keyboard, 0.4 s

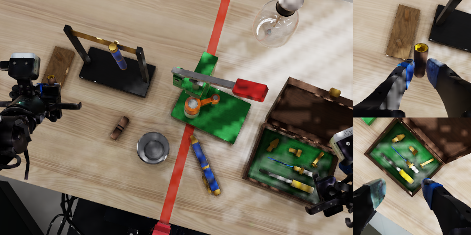R 259 650 52, -14 92 38, 93 -2 38, 43. L -249 731 227, 8 78 63, 100 -7 -5, 15. Camera 818, 0 98 22, 100 0 0

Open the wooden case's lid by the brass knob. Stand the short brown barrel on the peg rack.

R> a3 f1 s10 k1 q4 L> a9 r8 w14 i16 e1 x15
